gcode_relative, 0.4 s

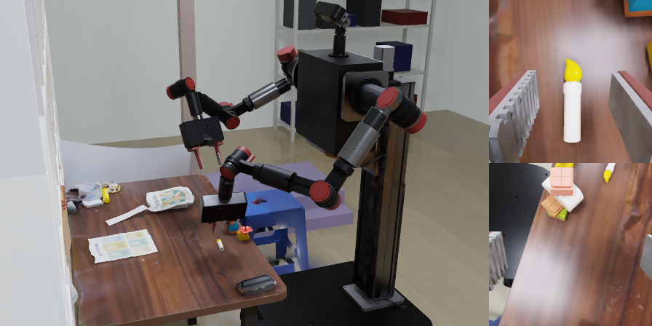R 416 -127 218, -12 48 -87, 97 25 1, 70. L 449 78 67, -6 -50 -86, -99 12 0, 36. Camera 946 1676 904, -32 -88 -34, -94 34 0

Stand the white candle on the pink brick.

T1 G91 G1 X0.0 Y0.0 Z0.0 A0.0 B0.0 C0.0 S69.6
T2 G91 G1 X0.0 Y-0.8 Z-5.2 A2.1 B0.0 C-0.3 S35.7
